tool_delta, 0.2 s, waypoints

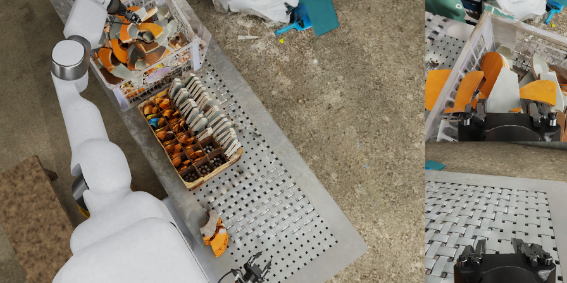R 215 1398 -86, 57 61 55, 70 -1 -72, 43. L -325 1194 871, 23 91 35, 81 2 -59, 56. Camera 1482, 0 96 27, 100 0 0

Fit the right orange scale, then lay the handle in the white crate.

R500500500500500500501 L501508503499498499459
